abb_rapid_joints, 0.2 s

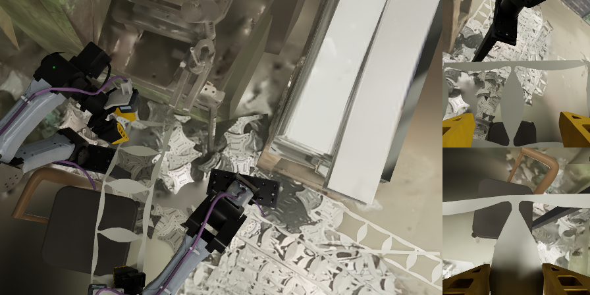R joints 154 110 91 -60 42 49, -307 26 867, 17 66 -73, 96 7 28, 36. L joints -26 62 60 -87 50 48, 74 71 937, -33 -69 -64, -86 -5 50, 62. Camera -109 -204 1969, 17 3 -98, 20 -98 0
T_ROB_R: MoveAbsJ [153.7,109.5,90.9,-60.1,42.0,49.1], vmax, fine, tool0;
T_ROB_R: g_MoveTo 35.6;
T_ROB_L: MoveAbsJ [-26.3,61.8,60.1,-87.2,50.2,47.9], vmax, fine, tool0;
T_ROB_L: g_MoveTo 62.1;

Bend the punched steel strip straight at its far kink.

T_ROB_R: MoveAbsJ [155.0,111.9,94.6,-65.1,47.5,51.1], vmax, fine, tool0;
T_ROB_R: g_MoveTo 0.0;
T_ROB_L: MoveAbsJ [-27.2,60.1,56.3,-88.1,51.4,48.0], vmax, fine, tool0;
T_ROB_L: g_MoveTo 62.7;
